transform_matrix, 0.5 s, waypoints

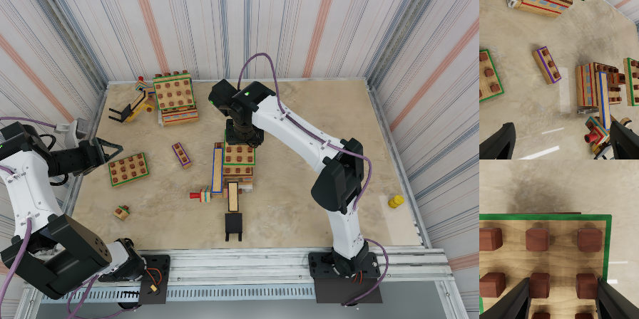R 335 -22 174, 27 -2 -96, -3 -100 1, 45. L 262 339 230, 56 -54 -63, -3 -77 64, 69. Camera -113 -6 845, 49 0 -87, -2 -100 -1
right matrix: 0.963 -0.032 0.269 0.335 -0.029 -0.999 -0.016 -0.022 0.269 0.007 -0.963 0.174; gripper: 0.045
left matrix: 0.829 -0.032 0.558 0.262 0.336 -0.769 -0.543 0.339 0.446 0.638 -0.627 0.230; gripper: 0.069

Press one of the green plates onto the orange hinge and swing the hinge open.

right matrix: 0.966 -0.006 0.257 0.339 -0.010 -1.000 0.014 -0.016 0.257 -0.016 -0.966 0.159; gripper: 0.000
left matrix: 0.829 -0.032 0.558 0.262 0.336 -0.769 -0.543 0.339 0.446 0.638 -0.628 0.230
